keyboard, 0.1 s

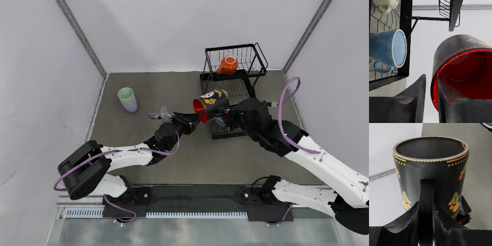R 118 566 373, -25 51 82, 17 86 -48, 13. L 36 653 402, 53 10 85, 9 -99 6, 12. Camera 859, -3 87 49, 100 3 0

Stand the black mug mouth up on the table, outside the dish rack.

R> x13 L> x12
